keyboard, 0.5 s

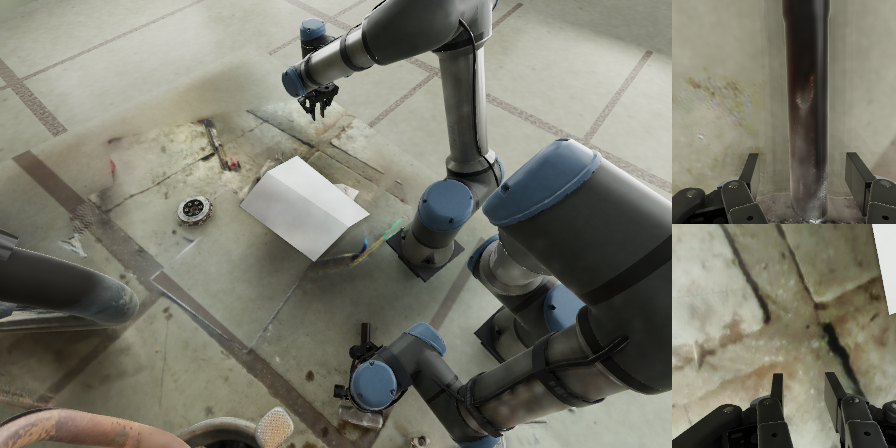R -66 813 953, 0 100 0, -89 0 -46, 30. L 65 925 49, 0 100 0, 99 0 -11, 60. Camera 941, 0 86 52, 100 0 0

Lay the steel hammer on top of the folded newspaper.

L> d2 r4 s1 x43
